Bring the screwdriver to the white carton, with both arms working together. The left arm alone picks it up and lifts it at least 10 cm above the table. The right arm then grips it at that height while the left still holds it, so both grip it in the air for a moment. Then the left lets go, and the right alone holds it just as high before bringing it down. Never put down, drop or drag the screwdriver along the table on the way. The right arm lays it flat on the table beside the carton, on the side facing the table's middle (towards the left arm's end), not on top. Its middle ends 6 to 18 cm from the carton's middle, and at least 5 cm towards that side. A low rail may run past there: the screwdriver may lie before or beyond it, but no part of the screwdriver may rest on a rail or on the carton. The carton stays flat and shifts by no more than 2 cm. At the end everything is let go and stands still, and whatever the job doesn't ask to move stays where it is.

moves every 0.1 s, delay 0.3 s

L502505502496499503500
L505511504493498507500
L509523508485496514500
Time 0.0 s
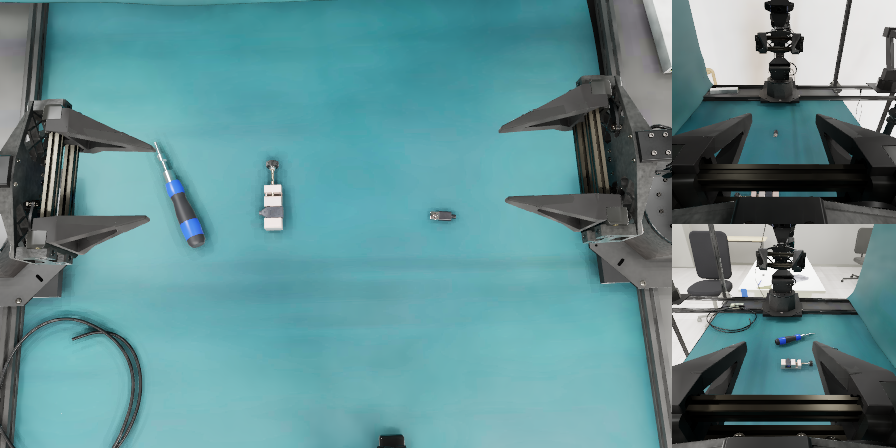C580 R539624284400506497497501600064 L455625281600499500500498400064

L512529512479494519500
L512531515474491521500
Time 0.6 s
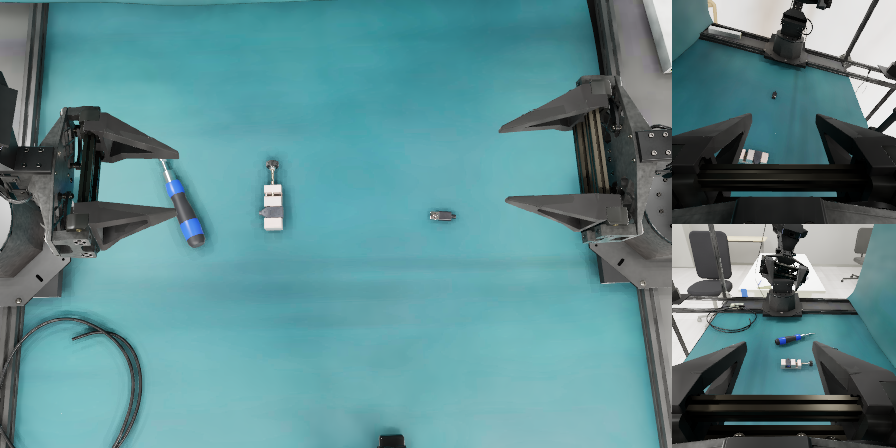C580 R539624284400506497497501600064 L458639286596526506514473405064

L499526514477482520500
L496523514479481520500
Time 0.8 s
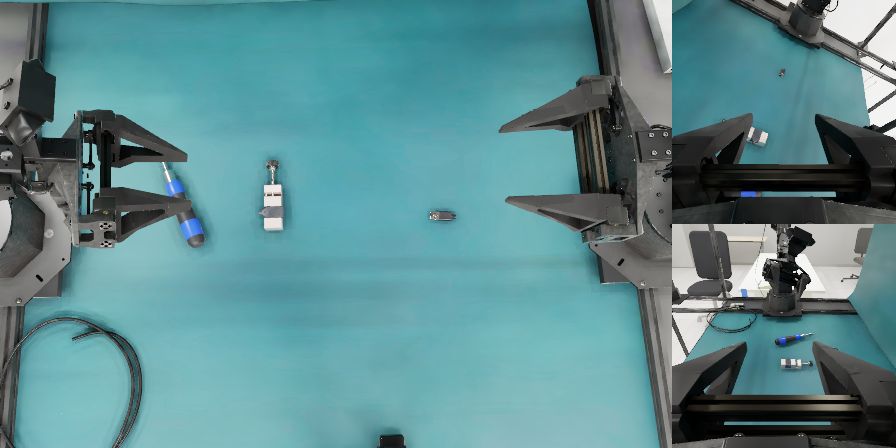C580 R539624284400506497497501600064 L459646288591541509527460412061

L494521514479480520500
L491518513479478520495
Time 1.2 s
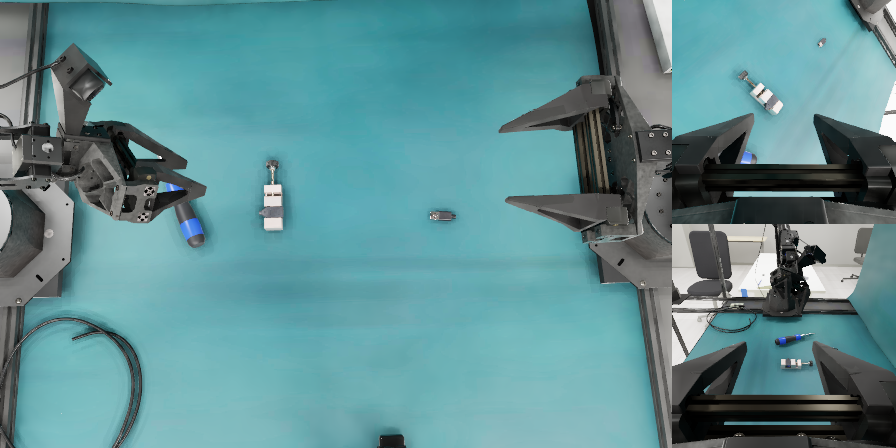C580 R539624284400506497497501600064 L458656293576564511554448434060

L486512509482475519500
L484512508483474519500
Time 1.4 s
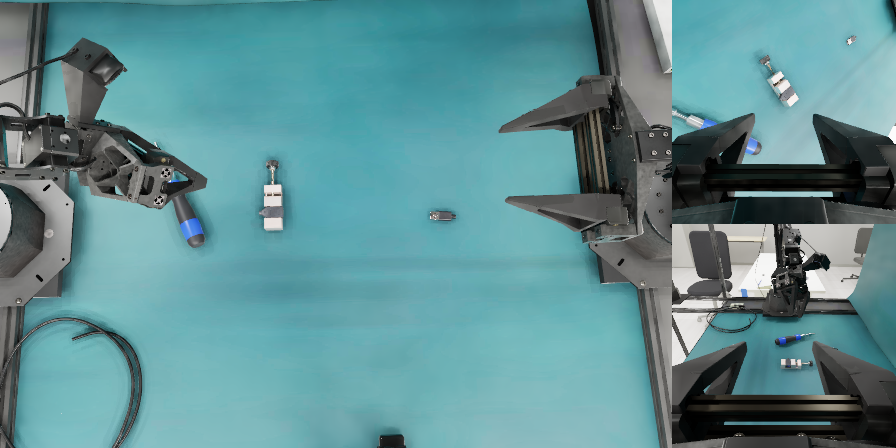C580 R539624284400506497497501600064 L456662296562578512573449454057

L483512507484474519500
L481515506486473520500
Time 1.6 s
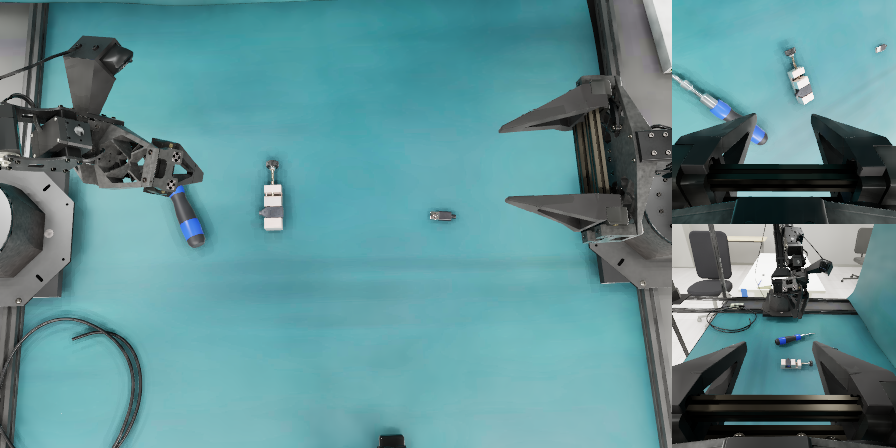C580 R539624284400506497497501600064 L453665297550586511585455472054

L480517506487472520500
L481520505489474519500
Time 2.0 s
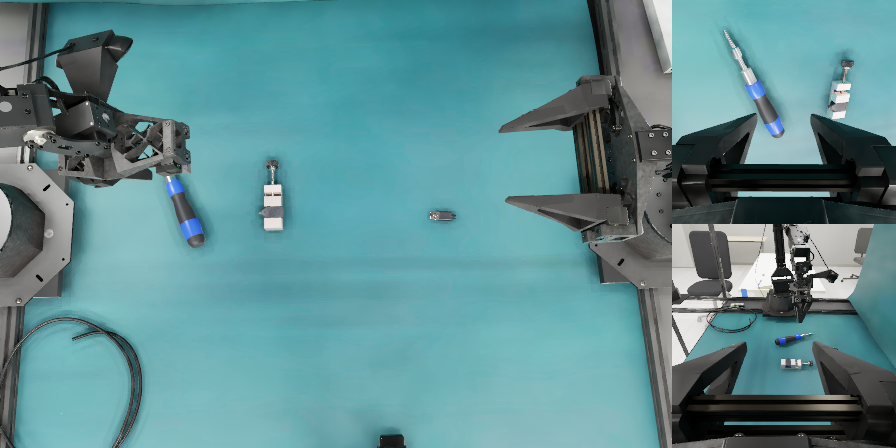C580 R539624284400506497497501600064 L446672300523597505597476511053

L492512502496487509500
L498504501498493504500
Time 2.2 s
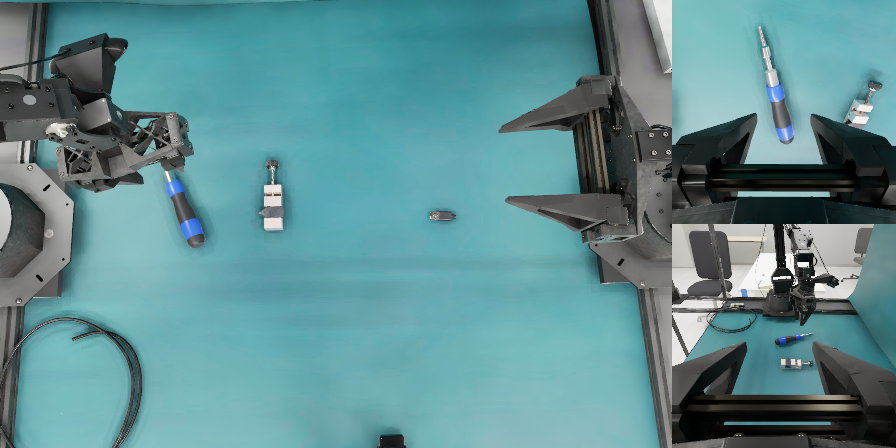C580 R539624284400506497497501600064 L443676300513599502596486524053

L501499501500497501500
L502496501
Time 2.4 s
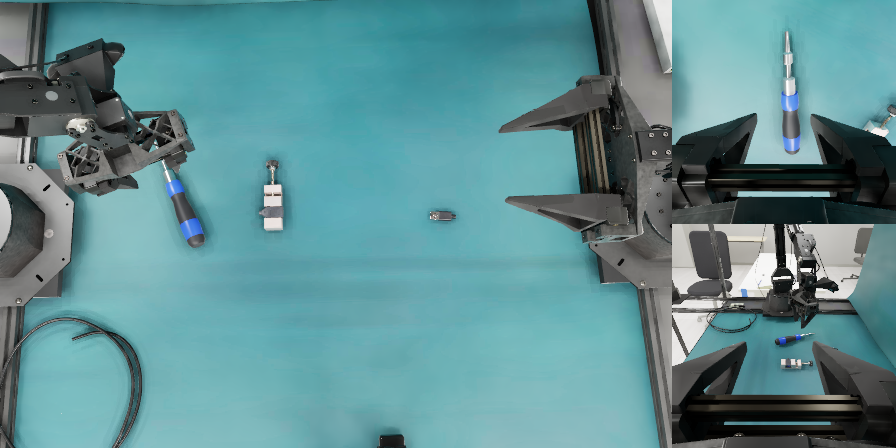C580 R539624284400506497497501600064 L439681301502600497592499538053

L502496501
L502496501
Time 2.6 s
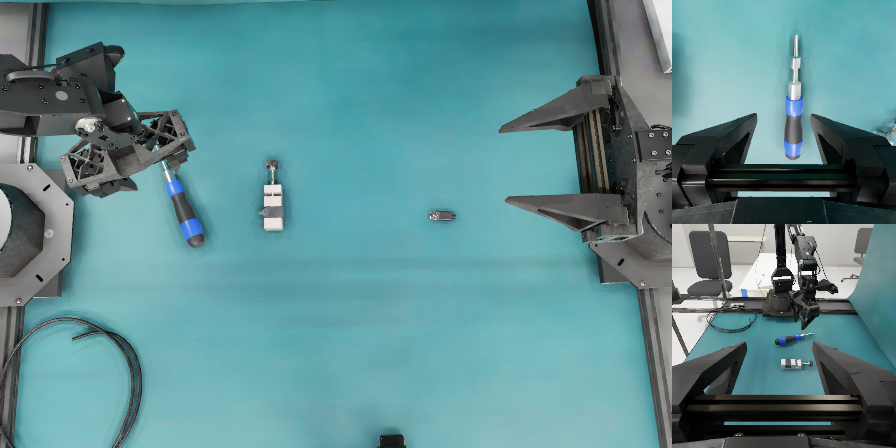C580 R539624284400506497497501600064 L438682301499600496591502541053

L502495501
L502496501
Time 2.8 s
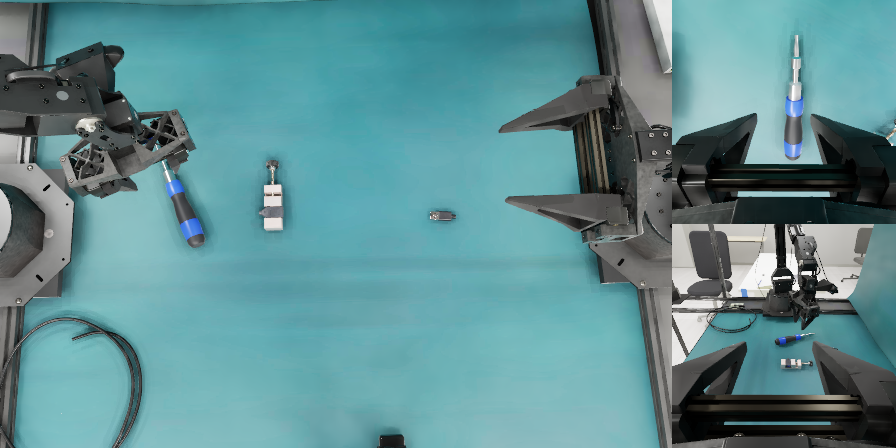C580 R539624284400506497497501600064 L438682301499600496591502542053

L502497501
L502497500
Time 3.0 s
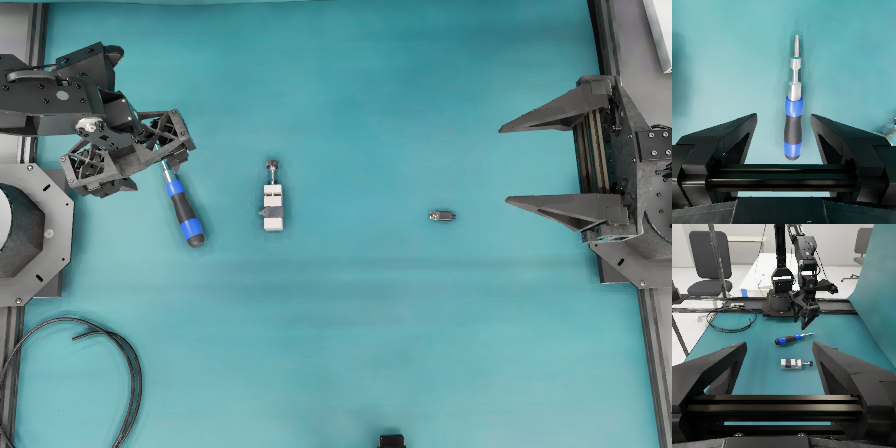C580 R539624284400506497497501600064 L438682301499600496591502542053

hold
hold
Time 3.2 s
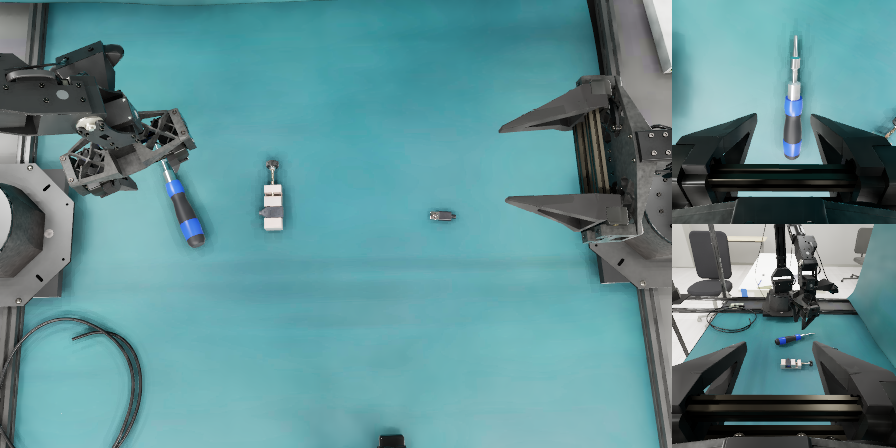C580 R539624284400506497497501600064 L439682301499600497591502542053

hold
hold
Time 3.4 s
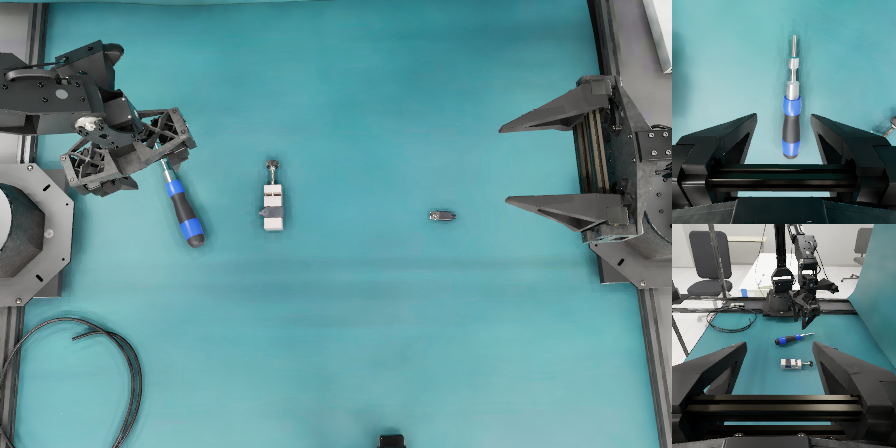C580 R539624284400506497497501600064 L439681301500600497591502542053

hold
L505505496
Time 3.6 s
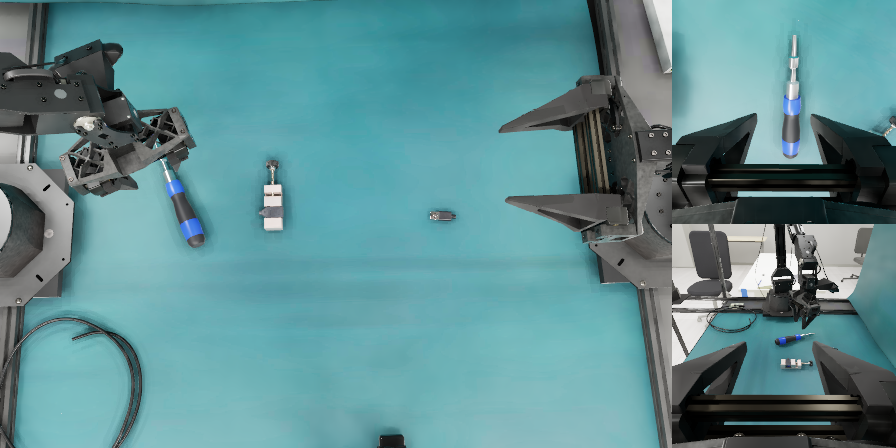C580 R539624284400506497497501600064 L439681301500600497591501542053

L511508493
L512520490
L512530490499500500500
L506532493
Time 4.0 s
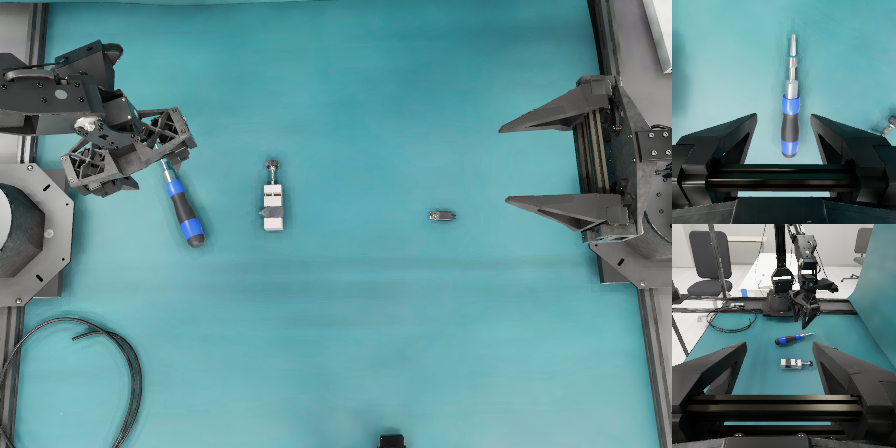C580 R539624284400506497497501600064 L440681301500600497590501543053

L499532496
L495525497
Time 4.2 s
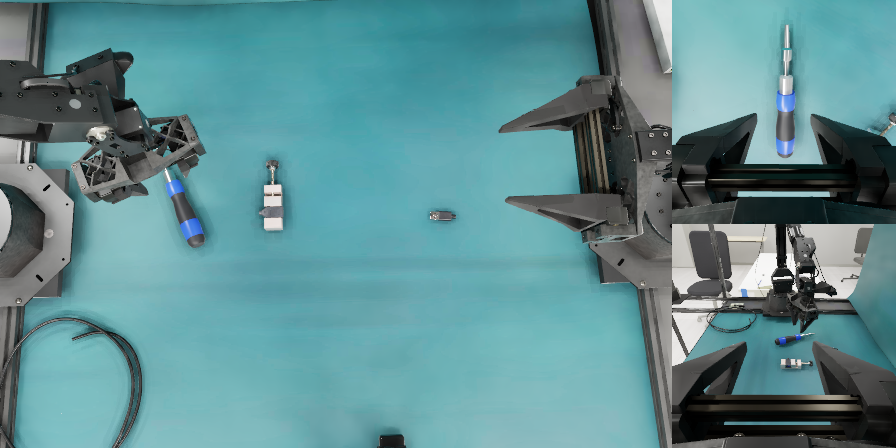C580 R539624284400506497497501600064 L442683300501600497590501543053

L494519496
L493513496
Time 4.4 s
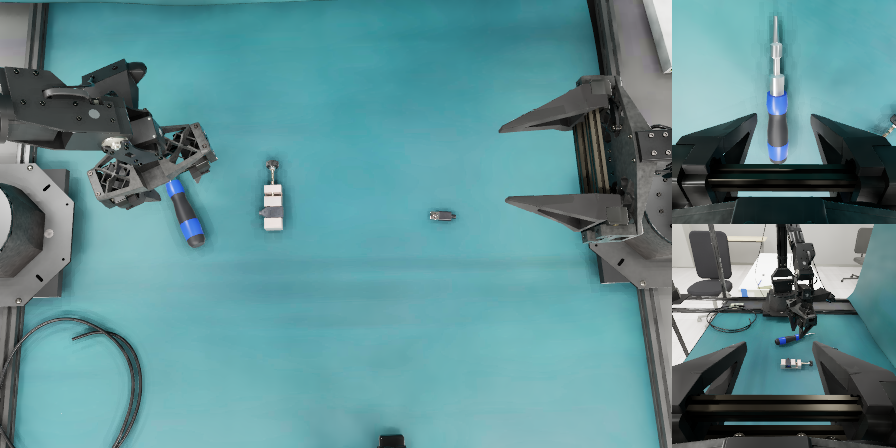C580 R539624284400506497497501600064 L445689299502600497590499543053

L493509497
L492507497
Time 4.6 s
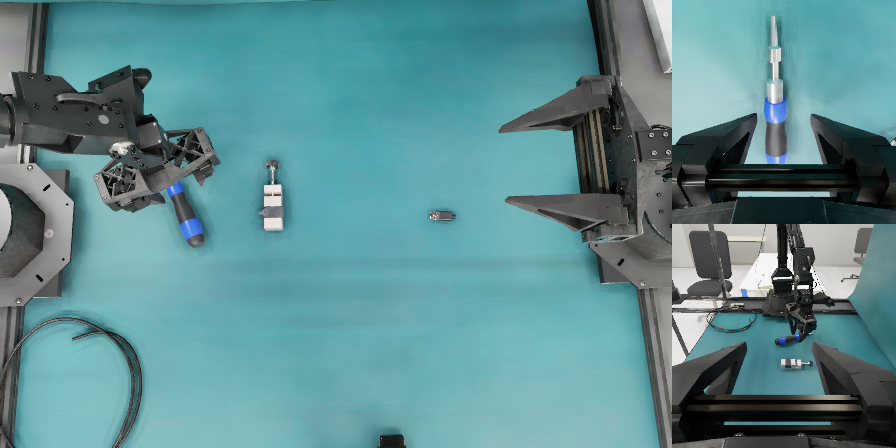C580 R539624284400506497497501600064 L445692299502600497590499543053

L493506497
L493506497
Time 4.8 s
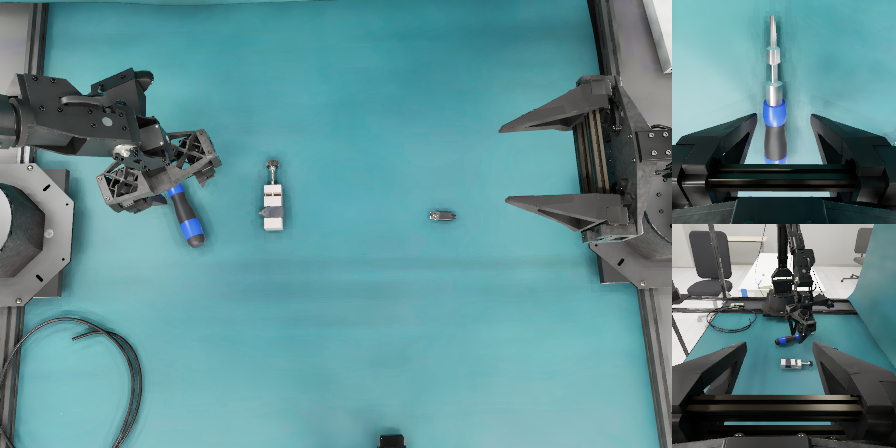C580 R539624284400506497497501600064 L445693299503600497590499543053

L493506497
L495504497
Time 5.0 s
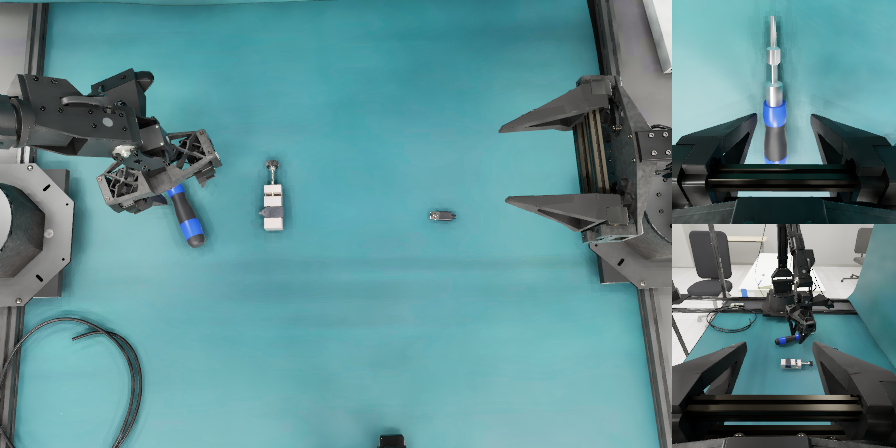C580 R539624284400506497497501600064 L445693299503600497590499543053

L496502498
L498501499
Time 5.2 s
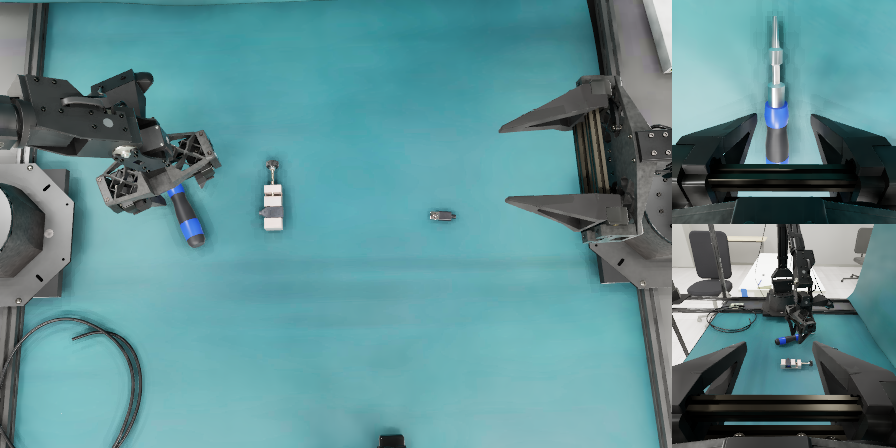C580 R539624284400506497497501600064 L444694299502600497590500543053

hold
hold
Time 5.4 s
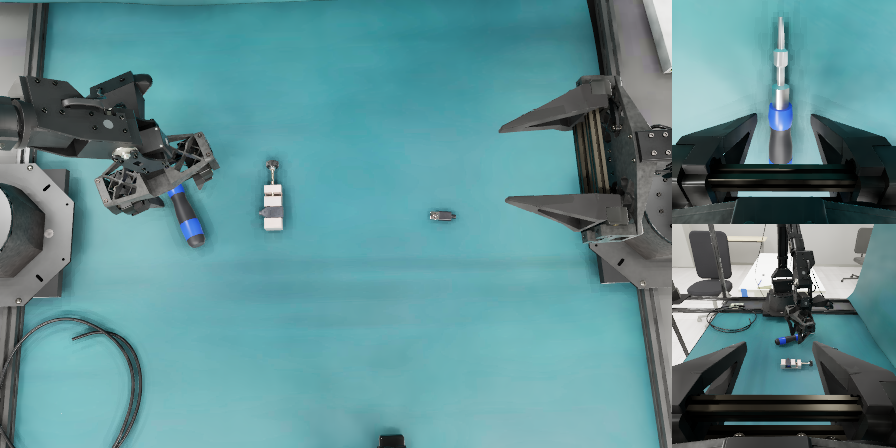C580 R539624284400506497497501600064 L444695298501600497590501543053

hold
L500500500500500500460
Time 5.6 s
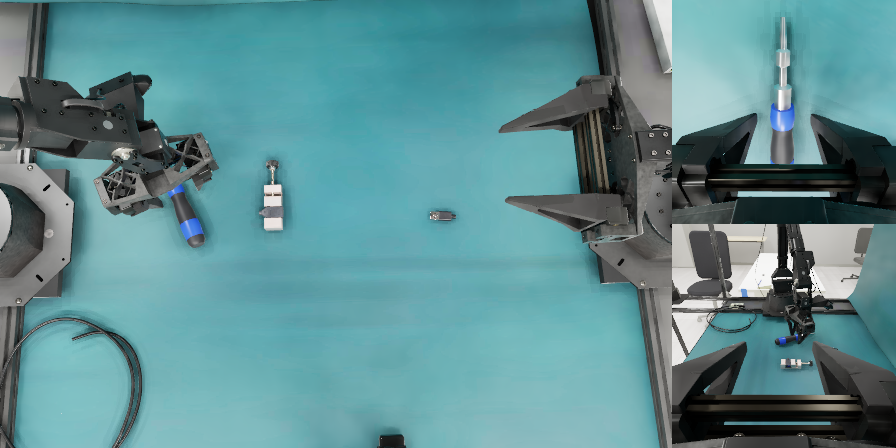C580 R539624284400506497497501600064 L443695298500600496590501543053

L500500500500500500460
L500500500500500500460
L500500500500500500479
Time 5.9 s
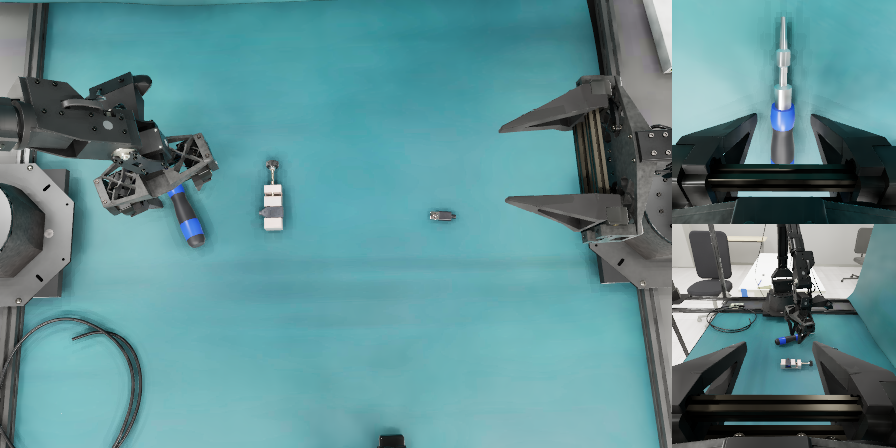C580 R539624284400506497497501600064 L443695298500600496590501543047

L500500500500500500479
L500500500500500500479
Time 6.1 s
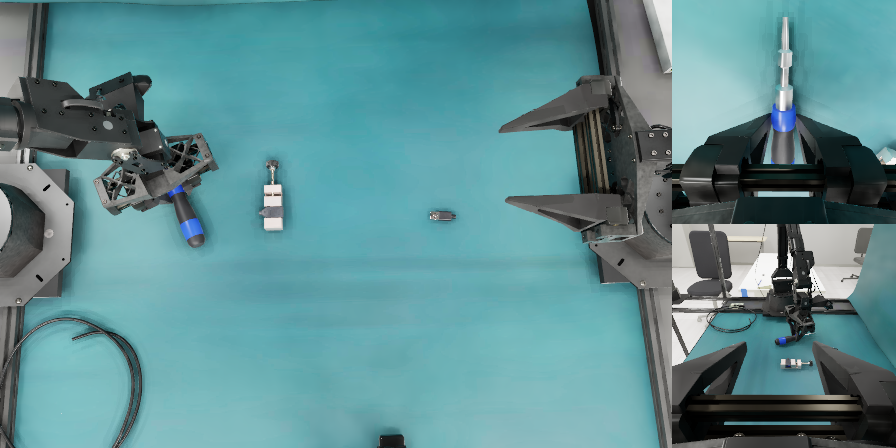C580 R539624284400506497497501600064 L443695298500600496590501543022

hold
hold
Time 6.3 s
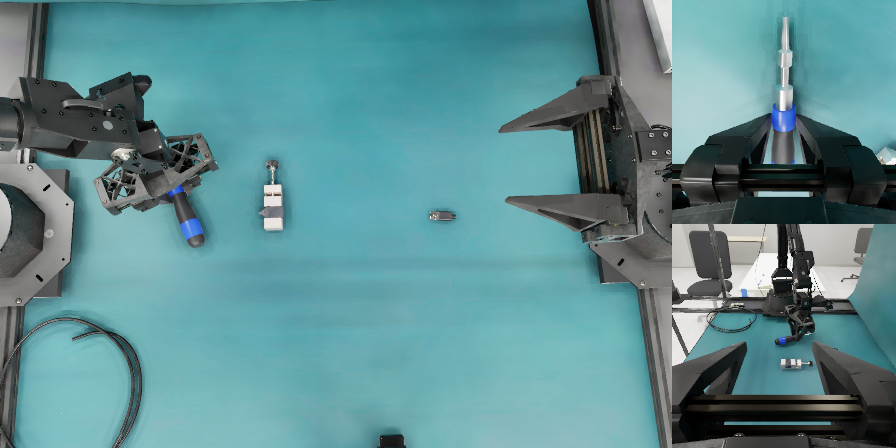C580 R539624284400506497497501600064 L443695298500600496590501543022

R496501503496501498500 L500490500501501499490
R491502507493503495500 L500480501501501498490
R482504515484507491500 L504457503502503492490
R474503523477511488500 L509438507503504487490
R470504529472514487494 L522427515506507478490
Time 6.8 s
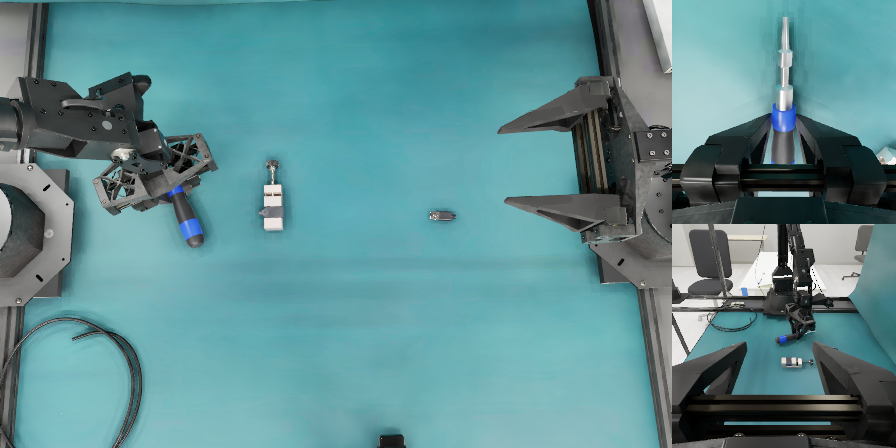C580 R538625285400508497497502600064 L443694298500600496590501543022

R469505532471516486494 L531425523507508473490
R470507534470518487494 L543435532509509468490
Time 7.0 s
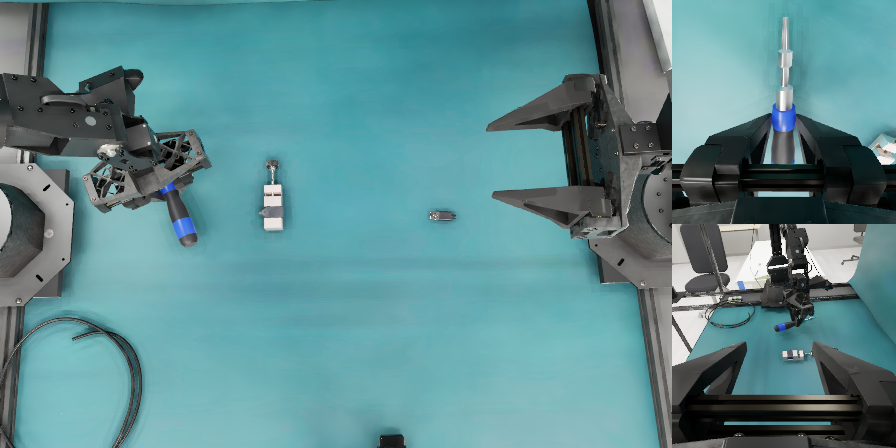C580 R535627287401515500502512599064 L442687298503600497591498540022

R471508535470519488500 L550445539509510465490
R472509533470519489500 L554459541509509466490
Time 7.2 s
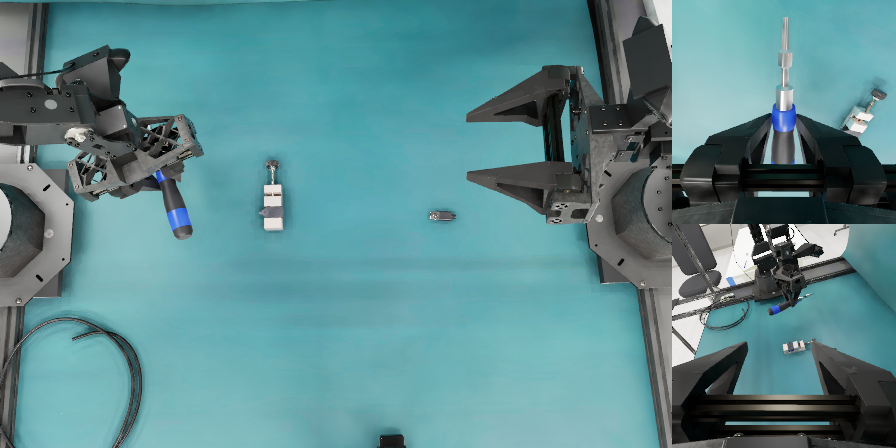C580 R530629292403525506513528595061 L446676299515599499593486535022

R472510531471518490500 L553467542508507469490
R472511527470516491500 L549476539506505474490
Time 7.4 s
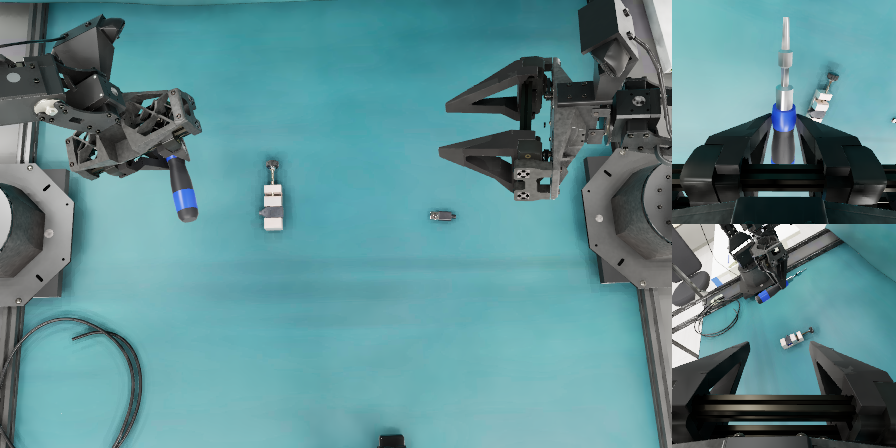C580 R526631297406533509523539589058 L450668303528596501592473529022

R472511525468515492500 L546481537505504477490
R469508522466514495494 L543484535504502479490
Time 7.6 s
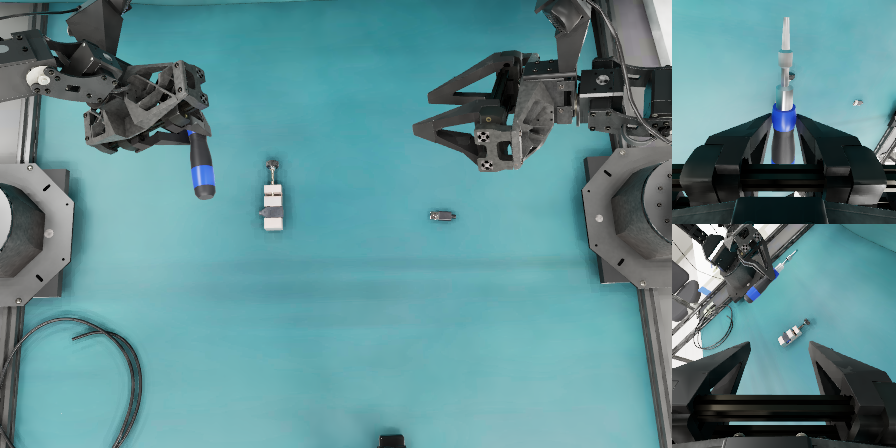C580 R520635304412545513540556573057 L460661310550587503585451518022

R468507519466513497494 L543485535504502480490
R468503516468512500495 L541486533504502481490
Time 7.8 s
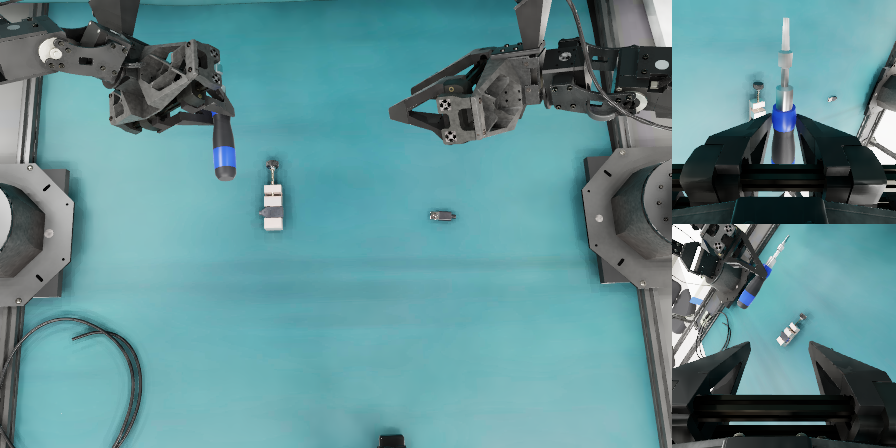C580 R516640309417554513551564557057 L468660315561579502579439511022

R469500516470510501500 L539486533503501482490
R476495513478507502500 L532487528502500486490
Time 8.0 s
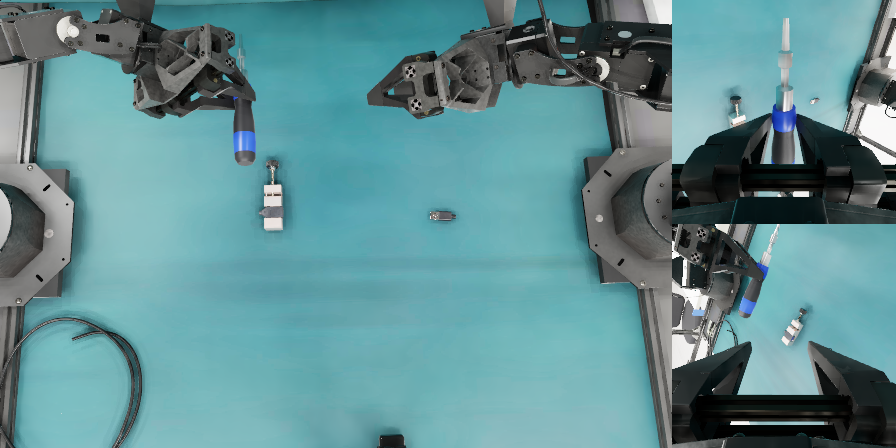C580 R511643313421560508558572538053 L474659320569572501572431507022

R482492510485505503500 L525486523501500489490
R490489506493503503500 L516487515501499493490
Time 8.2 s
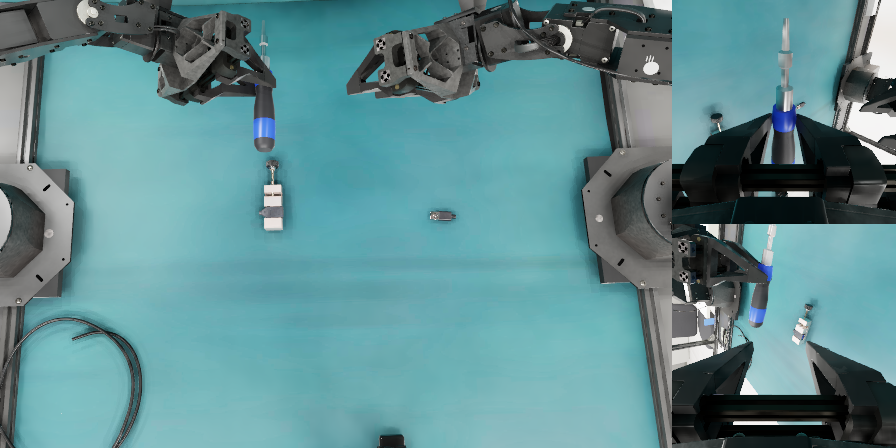C580 R507646315422562503561576523051 L479659323574567501567426504022

R495488503498501503500 L509486510502499495490
R497487502 L505487508502499496490
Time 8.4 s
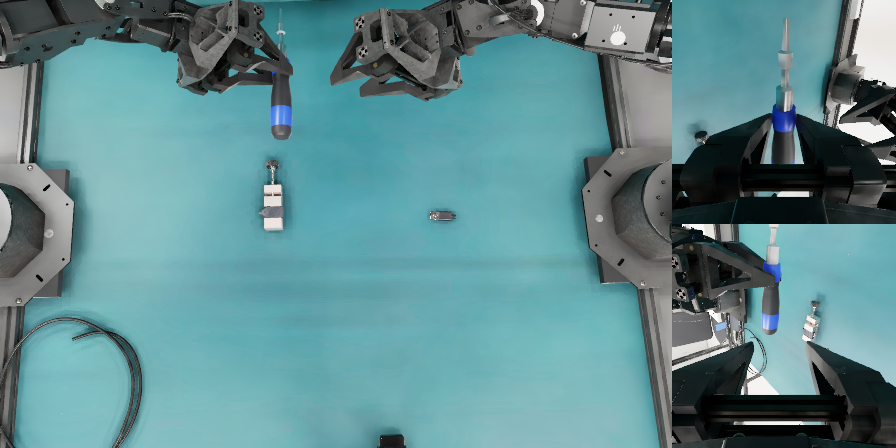C580 R502648317422563497563578505050 L485659328579561500561421502022

R498487501500500503500 L505487507502499496490
R498487501501500503500 L505487507502499497490
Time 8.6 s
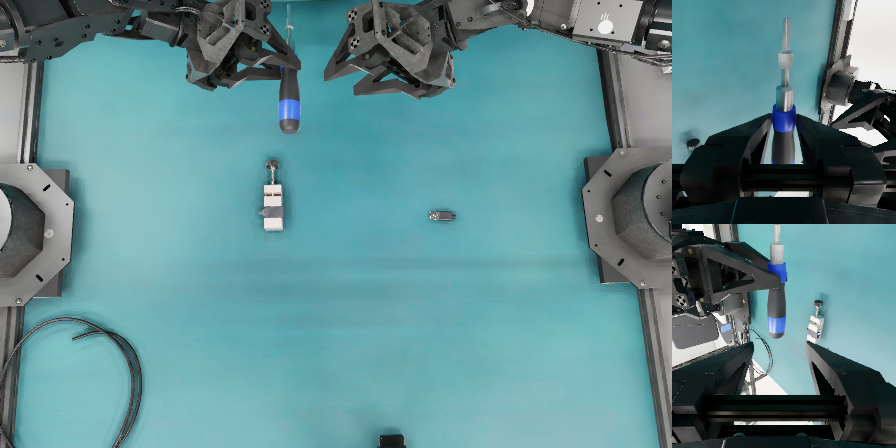C580 R501648318422563495563578501050 L487659329581559500559419503022

R498487501501500503500 L504487507502500497490
R499489501 L503490505502500498490
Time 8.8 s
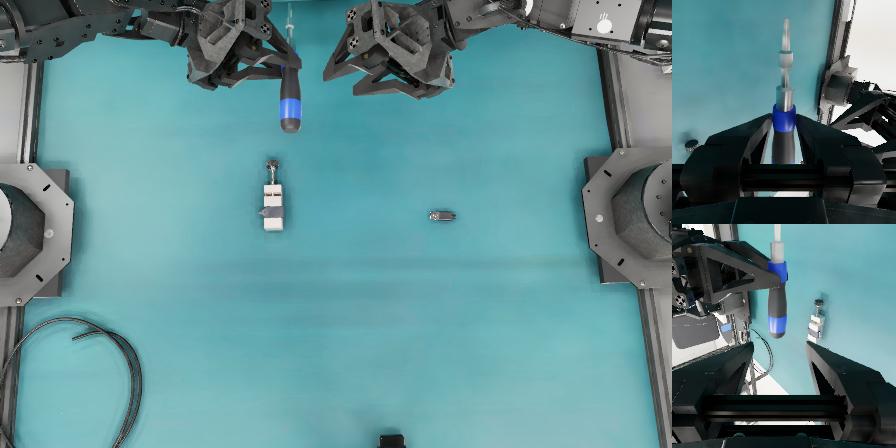C580 R500648318422563495563578501050 L487659329581558500558419503022

R500490501 L501493504
R500493500 L501495502
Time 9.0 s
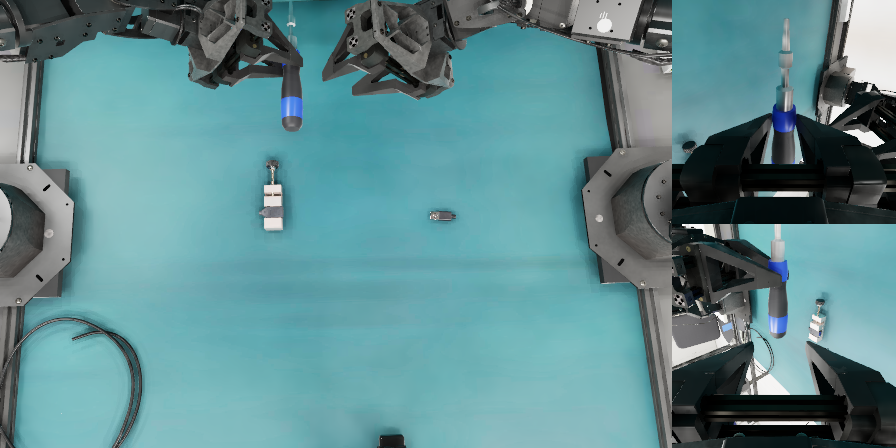C580 R500648318422563494563578501050 L488658330582558500558418503022

R500495500 L500497501
R500497500 L500498501
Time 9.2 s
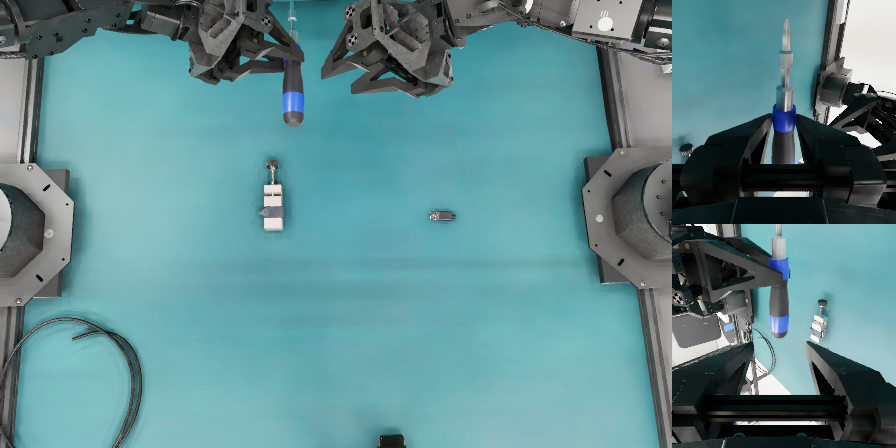C580 R500647318422562495562578501050 L488657331582557501557418502022

L500498500
L500498500
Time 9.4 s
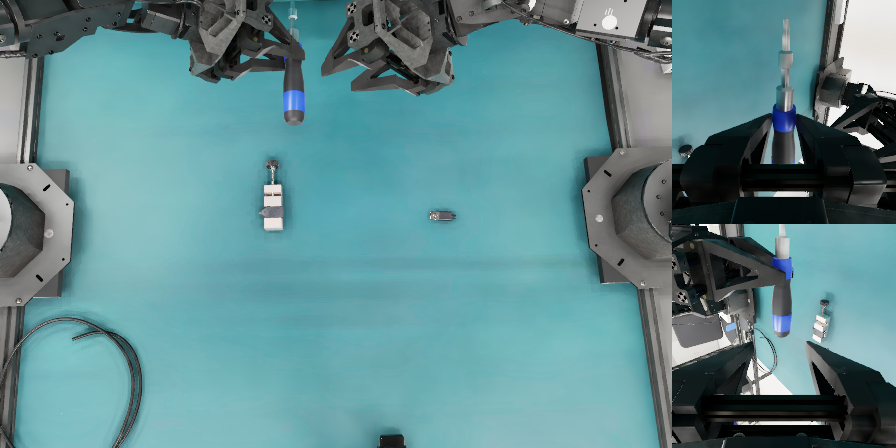C580 R500646318421561495561579501050 L489656331582557501557418502022

hold
hold
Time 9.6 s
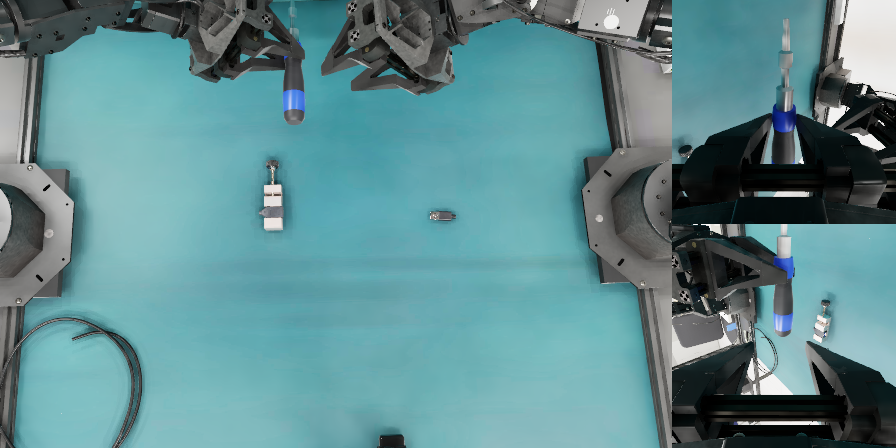C580 R500645318421561495561579501050 L489656331582557501557418502022

R495504499
R491509499500501500500
R482518498
R474528495500501499500
